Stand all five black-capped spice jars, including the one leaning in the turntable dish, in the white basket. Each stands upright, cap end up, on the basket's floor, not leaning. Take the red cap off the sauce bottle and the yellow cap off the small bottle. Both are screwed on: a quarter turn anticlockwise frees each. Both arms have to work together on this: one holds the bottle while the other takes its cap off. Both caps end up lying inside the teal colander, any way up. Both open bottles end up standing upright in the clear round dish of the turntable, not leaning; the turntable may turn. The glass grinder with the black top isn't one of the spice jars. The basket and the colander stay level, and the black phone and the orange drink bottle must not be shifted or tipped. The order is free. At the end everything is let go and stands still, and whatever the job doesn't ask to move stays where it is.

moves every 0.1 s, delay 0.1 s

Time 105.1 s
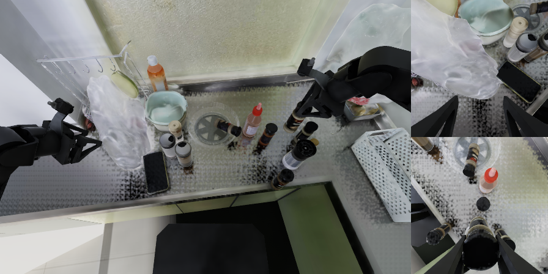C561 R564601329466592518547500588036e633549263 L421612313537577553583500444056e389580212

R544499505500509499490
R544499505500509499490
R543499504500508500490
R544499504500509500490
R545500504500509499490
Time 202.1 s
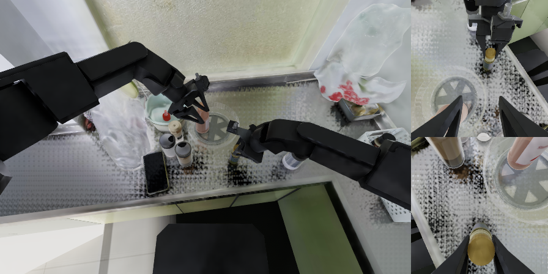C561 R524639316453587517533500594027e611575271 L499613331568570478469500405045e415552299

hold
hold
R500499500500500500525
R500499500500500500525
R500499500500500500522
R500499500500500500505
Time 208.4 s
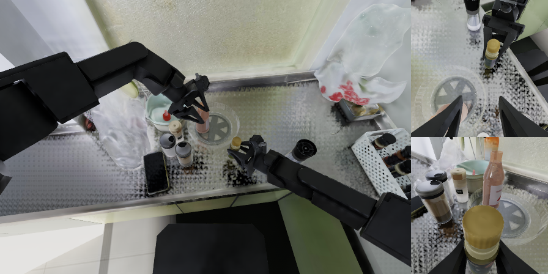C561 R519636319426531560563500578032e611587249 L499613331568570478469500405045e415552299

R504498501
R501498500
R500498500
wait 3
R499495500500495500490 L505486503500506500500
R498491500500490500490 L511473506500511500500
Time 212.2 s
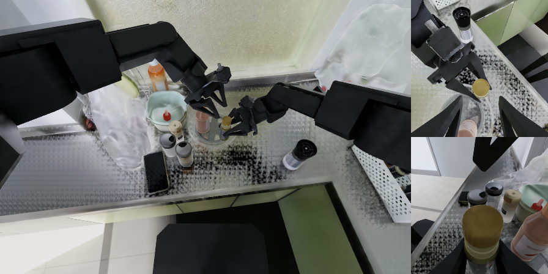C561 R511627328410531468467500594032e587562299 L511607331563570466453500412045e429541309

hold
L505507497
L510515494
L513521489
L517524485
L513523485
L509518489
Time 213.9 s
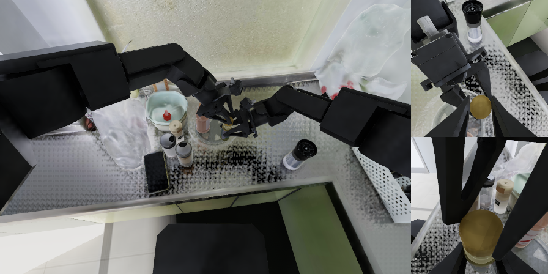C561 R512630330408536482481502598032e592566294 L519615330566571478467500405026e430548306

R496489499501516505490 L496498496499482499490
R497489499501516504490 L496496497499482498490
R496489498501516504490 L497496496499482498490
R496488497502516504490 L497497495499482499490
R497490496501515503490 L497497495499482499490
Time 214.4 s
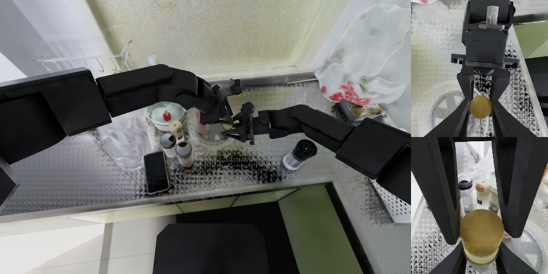C561 R512630331407534509510501599031e602574280 L519614331570571500499501400026e420555300

R496488495501515503490 L498496495499482498490
R497488497501515503490 L498495496500482498490e489522480
R496487496501515504490 L497496496500483498490e492523480
R497489497501516503490 L497498496500482498490
R496489495501516503490 L496496497500482499490
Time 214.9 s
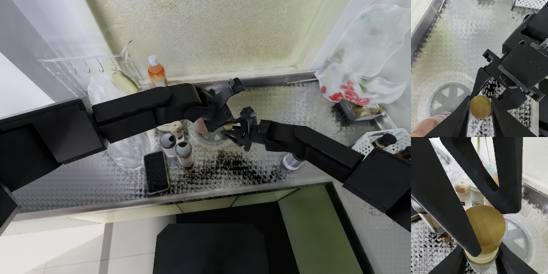C561 R513630332416535541543499590031e606582266 L519613331566570526537500407026e415566291

R495488496501508503490 L497491497500490500490
R494489497501501503490 L499487497
R498490502 L498484503
R498491503 L498483505
R499493503 L498483504
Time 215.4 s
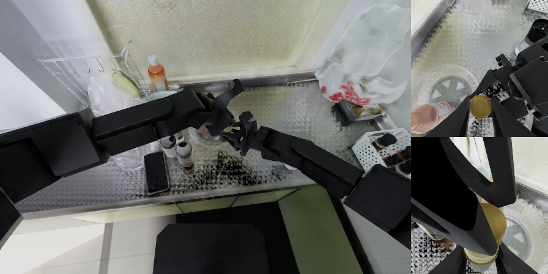C561 R512629330420534550553500585031e606586260 L518612329561572533548499412026e415570288

R499494502 L499482505
R499494503 L500481505
R500496502 L499481505
R500498501 L499483504
L498487505
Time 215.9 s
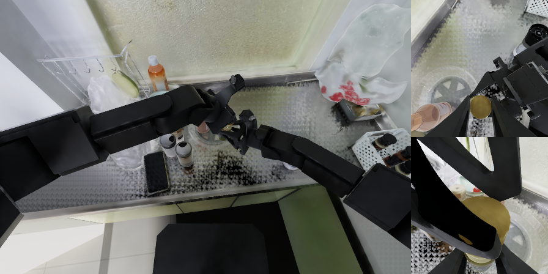C561 R512628331420532550553500585031e606586260 L518609329562572533548499412026e415569288

L497489507
L497489507
L496489508
L496492506
L496497503
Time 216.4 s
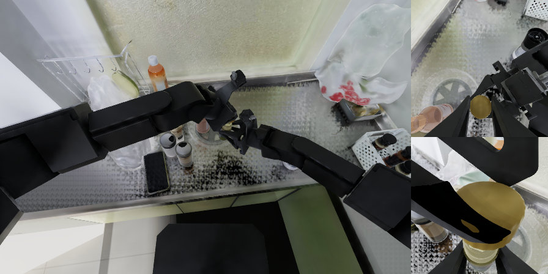C561 R512628331420532550553500585031e606586260 L519606330562571534548500412026e415569289

L497500501
hold
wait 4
R502500509500506500490 L487495495
R503500518500512500490 L474491489
R502499519500512501490 L468489489
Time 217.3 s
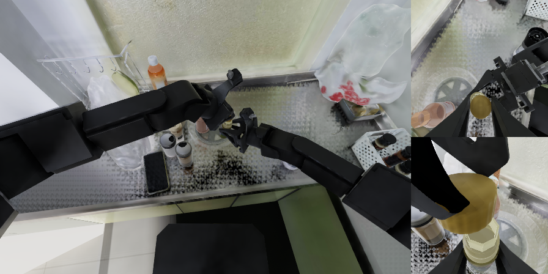C561 R513627334422531555557499582031e605587260 L515605329562571534548500413026e412567288

R501503515499512501490 L470499498498498501490
R504506519499514500490 L472507506497496502490
R504505518500512499490 L471512512497494503490
R504509517500512499490 L471516516497494503490
R507513518499514499490 L471520523496493504490
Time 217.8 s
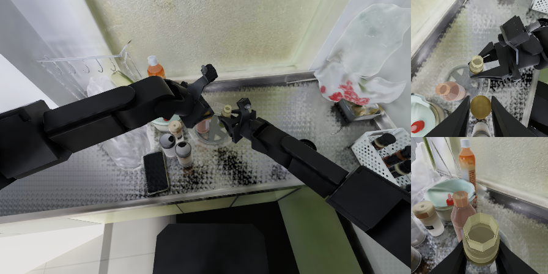C561 R513625345436529571574500567031e598592259 L501603330559572535552499414026e401563283

R505515516498513499490 L473521524496492504490e498503495
R503517514499513499490 L474521527497492504490e500503497
R505520514499514498490 L475523527497492504490
R504523510498513499490 L477527523496493505490
R503531505498507499490 L479526523496494504490
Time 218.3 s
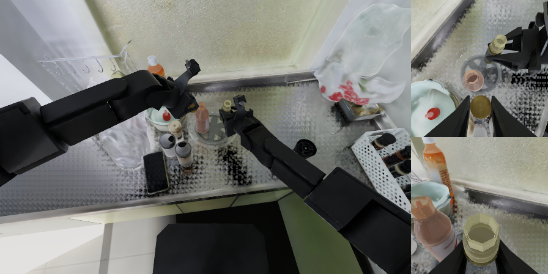C561 R514630353455529584588500547031e588597259 L489610342551577538561499420026e400562282

R504540501498503498490 L481524524496494503490
R508546501498502497490 L481522526497493504490
R507531500498501497490 L484523526497494503490
R504517498497501497490 L487525524497494503490
R502503499 L486526523497494504490
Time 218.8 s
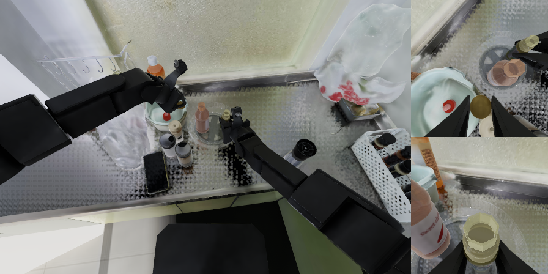C561 R515644354460531586591501542031e582599259 L478620353543581539568499427026e401561284

L486526522497494504490
R500502499 L485527523496494504490
L486526521497495503490
L486529521497495503490e519508509
L487531518497496503490
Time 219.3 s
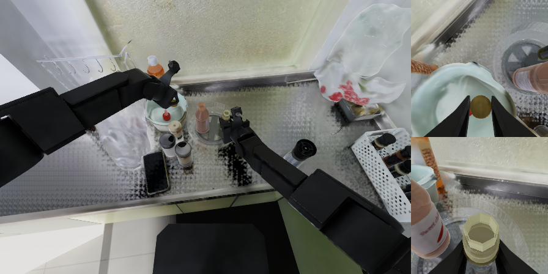C561 R515644354460531586591501542031e582599259 L470630363536585539574499433026e406562288

L489530518498496502490
L492521509498497502490
L495518505499498502490
L502518502
L504521500
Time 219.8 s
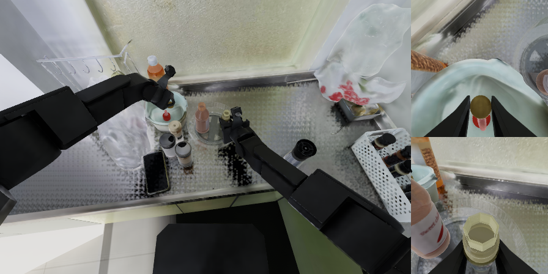C561 R515644354460531586591501542031e582599259 L465639368533586539577499436026e412564290

L505520498
L504519496
L504518495
L505518495
L505517495
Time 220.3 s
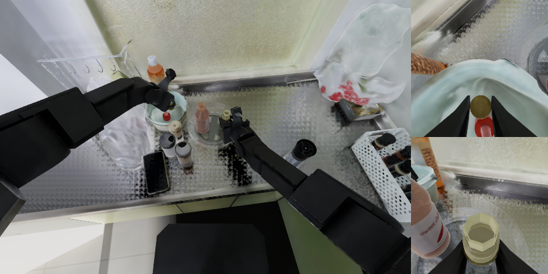C561 R515644354460531586591500542031e582599259 L465644370533585540578499437026e415565292

L505518494
L505516494
L505513494
L506511493
L506510493
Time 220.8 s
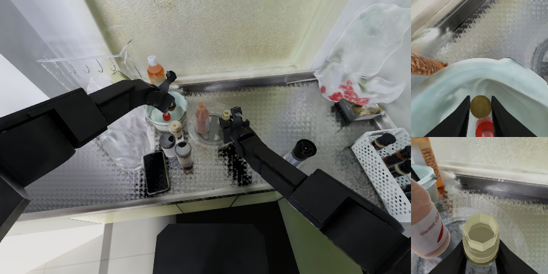C561 R515644354460531586591500542031e582599259 L465646371533585540578500437026e417566292

L506510493
L505509494
L502508494
L499505496
L500502498
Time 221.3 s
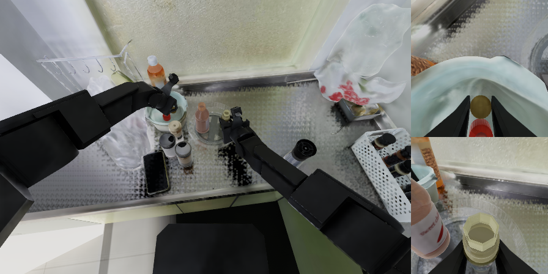C561 R515644354460531586591500542031e582599259 L466648369533586539577499436026e418566293

hold
hold
R500499500500500500525 L500500500500500500520
R500499500500500500525 L500500500500500500520
R500499500500500500523 L500499500500500500518
R500500500500500500505
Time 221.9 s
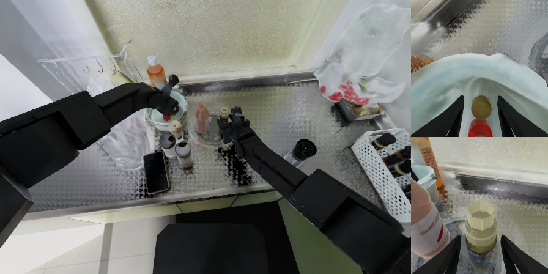C561 R515644354460531586591500542052e582599259 L466649369533586539577499436043e418567292

hold
hold
hold
R507485484 L500477500
R514471468 L500454500
R510452471502498502500 L504435503502501498500
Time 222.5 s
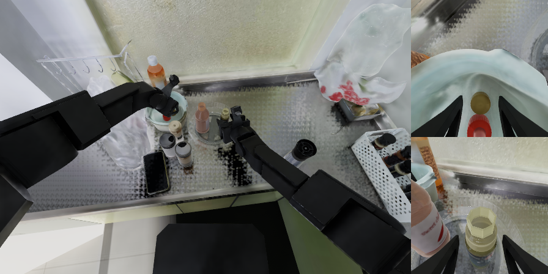C561 R516642352460533586591500542054e583599258 L466647367531588536577499436044e417566292

R507448485 L499430507503501498500
R499456500504500502500 L502447511505501497500
R496472502505499502500 L502468511505501498500e492493498
R500495500 L498489504
R502501500 L497493504
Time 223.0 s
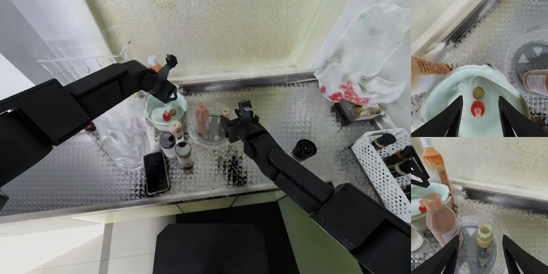C561 R518626346459530586590500543054e592598251 L467628368532587538576500435044e409561290

R503502500 L498496501
R503501500 L498497501
R503501500 L498497501
R503501500 L498497501
R502501500 L498497500
L498498501
L498499500
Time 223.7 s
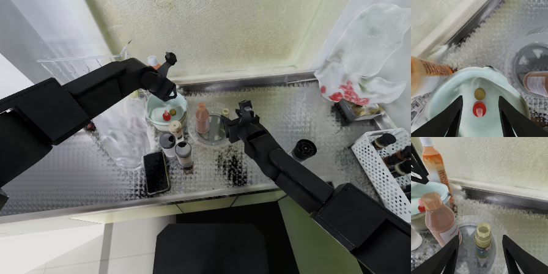C561 R518627346459530586590500543054e592598251 L467627369532587538576500435044e408561290

L498500500
L498500500
hold
hold
hold
hold
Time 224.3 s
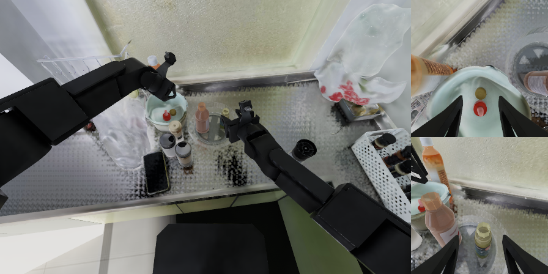C561 R518627346459530586590500543054e592598251 L466627369532587538576500436044e408561290

hold
hold
hold
hold
hold
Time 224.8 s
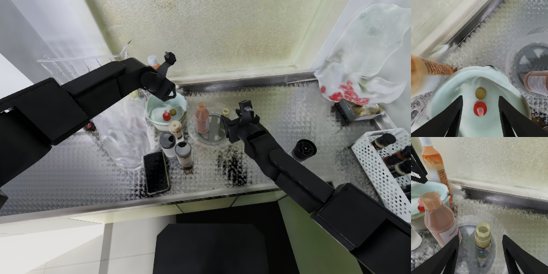C561 R518627346459531586590500543054e592598251 L466627369532587538576500436044e408561290

hold
hold
hold
hold
hold
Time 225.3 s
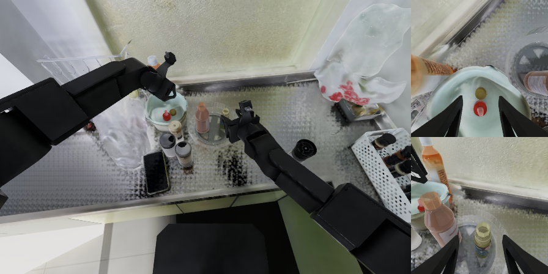C561 R518627346459531586590500543054e592598251 L466627369532587538576500436044e408561290

done
